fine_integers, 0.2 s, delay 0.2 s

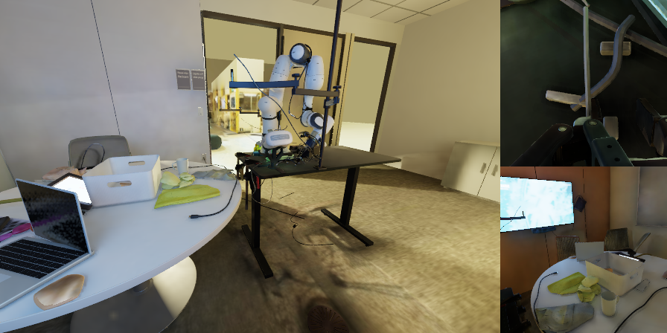R -143 163 122, 60 -7 -79, -32 -94 -15, 35. Camera 519 1218 445, -28 -91 -30, -96 29 0
-14313,16322,12158,-28818,5517,-9933,3469

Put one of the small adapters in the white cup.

-14488,16806,11278,-29122,5412,-9966,3435
